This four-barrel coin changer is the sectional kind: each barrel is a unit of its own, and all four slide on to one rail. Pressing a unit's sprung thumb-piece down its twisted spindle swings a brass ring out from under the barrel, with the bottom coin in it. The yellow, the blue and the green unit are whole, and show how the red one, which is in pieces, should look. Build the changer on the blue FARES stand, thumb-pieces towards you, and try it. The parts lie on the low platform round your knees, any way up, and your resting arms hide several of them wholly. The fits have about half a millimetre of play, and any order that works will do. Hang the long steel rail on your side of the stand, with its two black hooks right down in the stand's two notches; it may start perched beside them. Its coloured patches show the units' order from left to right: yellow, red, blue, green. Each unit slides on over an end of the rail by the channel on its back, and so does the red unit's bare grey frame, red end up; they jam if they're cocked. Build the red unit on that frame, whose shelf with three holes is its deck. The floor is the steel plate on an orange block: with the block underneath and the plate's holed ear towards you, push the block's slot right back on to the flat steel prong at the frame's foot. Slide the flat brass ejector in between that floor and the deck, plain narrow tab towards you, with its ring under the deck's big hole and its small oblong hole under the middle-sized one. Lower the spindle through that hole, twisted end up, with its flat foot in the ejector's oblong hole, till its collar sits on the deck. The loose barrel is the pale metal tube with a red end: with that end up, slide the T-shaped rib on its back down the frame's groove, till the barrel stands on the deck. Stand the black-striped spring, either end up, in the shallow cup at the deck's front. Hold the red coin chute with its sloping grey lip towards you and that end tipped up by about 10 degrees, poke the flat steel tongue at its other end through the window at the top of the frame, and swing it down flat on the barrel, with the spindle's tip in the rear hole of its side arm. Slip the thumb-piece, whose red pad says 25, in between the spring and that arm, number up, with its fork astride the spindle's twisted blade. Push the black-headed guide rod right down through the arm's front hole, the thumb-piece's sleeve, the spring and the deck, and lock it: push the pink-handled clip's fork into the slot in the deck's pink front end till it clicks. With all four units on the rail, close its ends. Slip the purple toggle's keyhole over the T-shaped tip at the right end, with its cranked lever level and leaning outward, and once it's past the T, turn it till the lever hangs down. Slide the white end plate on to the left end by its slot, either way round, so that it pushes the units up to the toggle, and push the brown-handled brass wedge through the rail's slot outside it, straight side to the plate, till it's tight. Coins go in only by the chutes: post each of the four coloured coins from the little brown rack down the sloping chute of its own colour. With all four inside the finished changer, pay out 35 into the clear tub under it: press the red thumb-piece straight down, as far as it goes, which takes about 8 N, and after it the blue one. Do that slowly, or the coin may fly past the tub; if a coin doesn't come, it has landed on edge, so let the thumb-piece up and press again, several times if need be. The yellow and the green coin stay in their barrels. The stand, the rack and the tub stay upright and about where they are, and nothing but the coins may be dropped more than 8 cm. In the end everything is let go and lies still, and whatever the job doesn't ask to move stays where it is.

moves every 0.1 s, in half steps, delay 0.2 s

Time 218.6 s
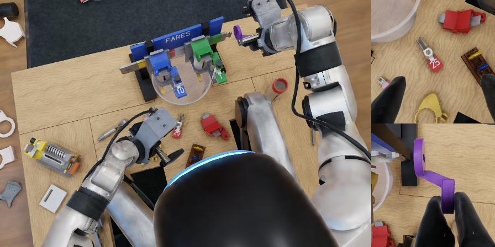C577 R542655335487592537594500534012e560610282 L491674284551576541561503421084e452623226

L564488524542518513500
L567484521543518511500
L569476517543518507500
L574468515543518505500
